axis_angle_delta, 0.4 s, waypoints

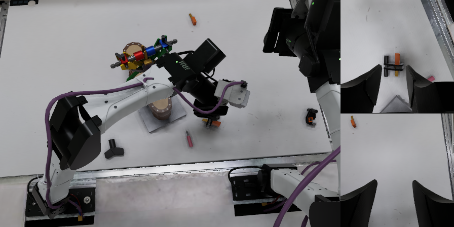R 348 -326 253, 82 -7 -57, -10 -99 -3, 59. L 213 -175 105, -31 -66 -68, -92 40 3, 41. Camera -30 -28 804, 33 -1 -94, -7 -100 -1

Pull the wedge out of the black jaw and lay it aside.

right position: 0.2 -0.7 -0.2; rotation: -0.59 0.00 -0.80 1.8; gripper: 6.0
left position: -0.7 0.3 -0.1; rotation: 0.22 0.87 -0.43 2.3; gripper: 4.0
